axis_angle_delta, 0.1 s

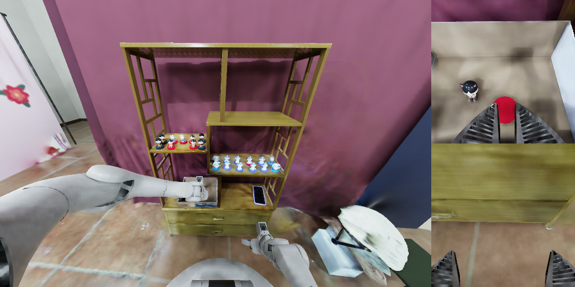R 427 -204 -70, 50 4 -86, 3 -100 -4, 119. L 654 116 56, 61 -2 -79, -2 -100 1, 21. Base. Camera 32 25 784, 89 0 -45, 0 -100 1

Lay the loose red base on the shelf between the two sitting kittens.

right position: 0.0 0.0 0.0; rotation: -0.03 1.00 -0.03 0.1; gripper: 11.9
left gripper: 1.9
base: 0.0 0.0 0.0
